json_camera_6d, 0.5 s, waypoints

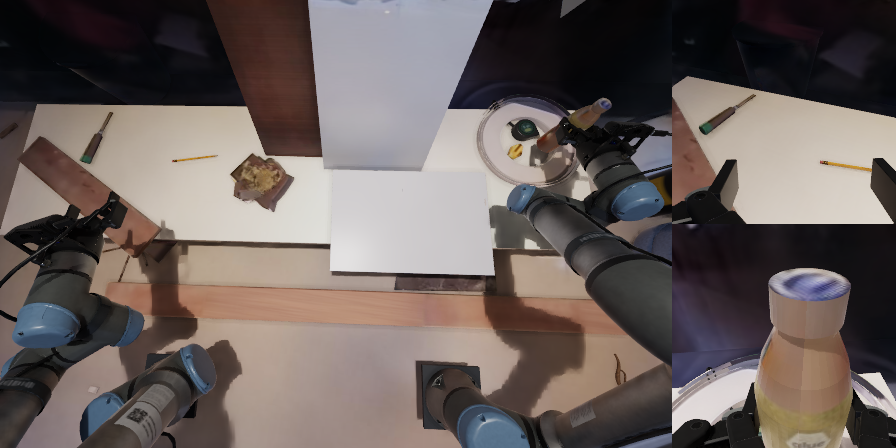R 662 -282 740, 10 -80 59, 99 10 -5, 54. L -556 -55 617, -29 -75 60, 94 -32 5, 87. Camera 842, -2 -21 -98
{"right": {"position": [0.662, -0.282, 0.740], "rotation": [0.020, -0.594, -0.804, 0.994, 0.095, -0.046], "gripper": 0.054}, "left": {"position": [-0.556, -0.055, 0.617], "rotation": [-0.158, -0.582, -0.798, 0.945, -0.324, 0.049], "gripper": 0.087}}

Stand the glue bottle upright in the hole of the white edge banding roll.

{"right": {"position": [0.662, -0.278, 0.759], "rotation": [0.019, -0.595, -0.804, 0.994, 0.095, -0.046], "gripper": 0.014}, "left": {"position": [-0.556, -0.055, 0.617], "rotation": [-0.158, -0.581, -0.798, 0.945, -0.324, 0.049], "gripper": 0.087}}
